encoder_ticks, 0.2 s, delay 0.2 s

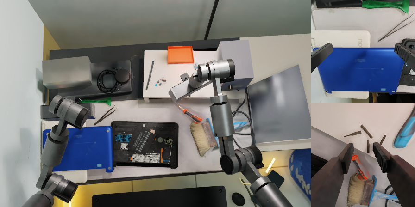R joints 153 -113 -75 -46 -22 100 -19, 517 -130 99, 11 5 -99, 43 -90 0, 29. L joints -118 -100 119 -102 0 127 -30, 444 280 127, 11 5 -99, 0 -100 -5, 92. Camera 159 8 1310, 26 -1 -97, -7 -100 0
3787,766,1198,1530,1792,3187,1833,29,701,911,3403,888,2047,3495,1706,92

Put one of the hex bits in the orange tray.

3793,767,1217,1539,1769,3198,1810,30,711,913,3405,876,2052,3489,1703,92
